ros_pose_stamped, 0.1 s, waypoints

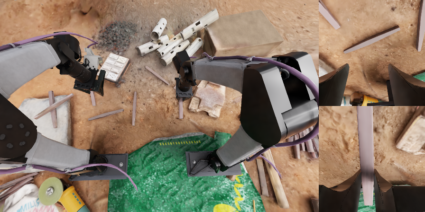R 302 -128 120, 15 -3 -99, -8 -100 2, 19. L 317 287 187, 17 -4 -99, -20 -98 1, 63. Camera 51 -1 676, 36 -2 -93, -3 -100 1
right_pose: {position: {x: 0.3021, y: -0.1282, z: 0.1198}, orientation: {x: 0.996, y: -0.041, z: 0.074, w: 0.011}}
right_gripper: {position: 0.0185}
left_pose: {position: {x: 0.3168, y: 0.2867, z: 0.1874}, orientation: {x: 0.991, y: -0.098, z: 0.085, w: 0.013}}
left_gripper: {position: 0.0631}

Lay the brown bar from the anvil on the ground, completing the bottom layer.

right_pose: {position: {x: 0.3057, y: 0.0017, z: 0.1098}, orientation: {x: 0.995, y: -0.038, z: 0.095, w: 0.001}}
right_gripper: {position: 0.0000}
left_pose: {position: {x: 0.3304, y: 0.4164, z: 0.2174}, orientation: {x: 0.953, y: -0.281, z: 0.110, w: 0.031}}
left_gripper: {position: 0.0628}
